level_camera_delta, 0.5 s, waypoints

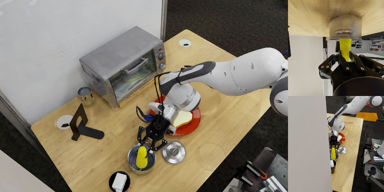R -5 793 335, -53 25 -81, 84 0 -55, 34. Camera 902, 0 78 62, 100 0 0

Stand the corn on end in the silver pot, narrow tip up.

R495511505502498500540
